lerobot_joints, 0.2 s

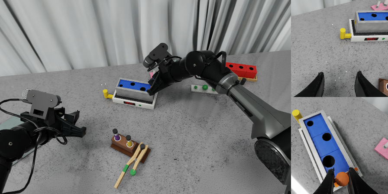R joints 19 114 -106 21 50 -34, 478 -43 123, 48 46 -75, 70 -71 1, 14. L joints -3 70 -57 -31 36 37, 351 218 164, 75 -32 -57, -39 -92 0, 37. Camera 8 50 657, 60 -8 -80, -14 -99 0
{"right_j1.pos": 18.6, "right_j2.pos": 113.7, "right_j3.pos": -105.5, "right_j4.pos": 20.6, "right_j5.pos": 49.8, "right_j6.pos": -34.0, "right_grip.pos": 14, "left_j1.pos": -3.2, "left_j2.pos": 69.7, "left_j3.pos": -56.5, "left_j4.pos": -31.2, "left_j5.pos": 36.3, "left_j6.pos": 37.0, "left_grip.pos": 37}

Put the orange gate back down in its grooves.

{"right_j1.pos": 18.4, "right_j2.pos": 114.6, "right_j3.pos": -103.8, "right_j4.pos": 21.8, "right_j5.pos": 47.7, "right_j6.pos": -35.1, "right_grip.pos": 0, "left_j1.pos": -3.2, "left_j2.pos": 69.7, "left_j3.pos": -56.5, "left_j4.pos": -31.2, "left_j5.pos": 36.3, "left_j6.pos": 37.0, "left_grip.pos": 37}
